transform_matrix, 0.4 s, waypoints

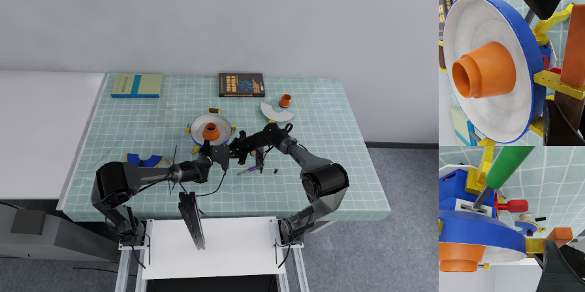R 271 -63 157, 6 70 -71, -100 8 0, 27. L 278 23 138, 70 -6 -71, -71 7 -70, 20. Camera -194 -8 968, 52 -2 -85, -1 -100 2
right matrix: -0.058 -0.996 0.060 0.271 -0.704 0.084 0.705 -0.063 -0.707 -0.001 -0.707 0.157; gripper: 0.027
left matrix: -0.095 -0.706 0.701 0.278 -0.995 0.071 -0.063 0.023 -0.005 -0.704 -0.710 0.138; gripper: 0.020

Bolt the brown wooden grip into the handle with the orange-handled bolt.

right matrix: -0.063 -0.995 0.073 0.271 -0.707 0.096 0.701 -0.071 -0.705 -0.007 -0.710 0.163; gripper: 0.028
left matrix: -0.095 -0.707 0.701 0.278 -0.995 0.070 -0.064 0.023 -0.003 -0.704 -0.711 0.138; gripper: 0.017
